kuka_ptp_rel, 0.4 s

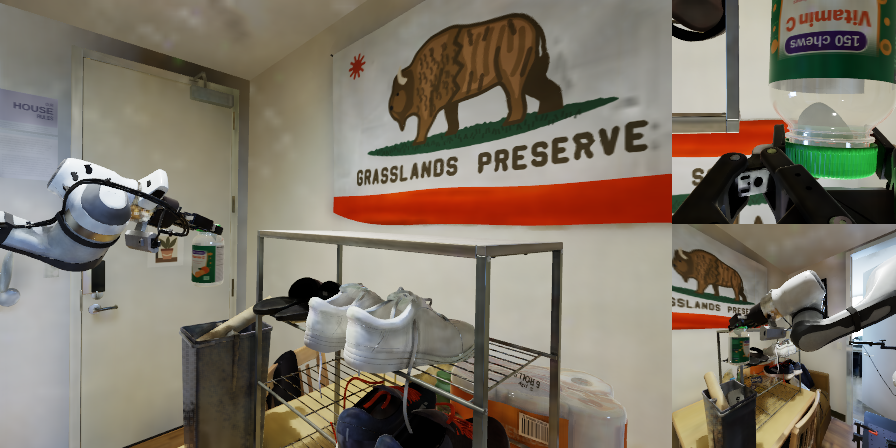R joints -52 -29 75 -118 -15 179 44, 614 372 629, 93 15 -33, -16 99 0, 59. Camera 279 -504 662, 66 75 -1, 75 -66 2

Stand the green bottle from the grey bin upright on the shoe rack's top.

PTP_REL {A1 1.48, A2 7.00, A3 -1.72, A4 13.01, A5 -0.02, A6 -11.39, A7 -6.75}
GRIP(19.0)
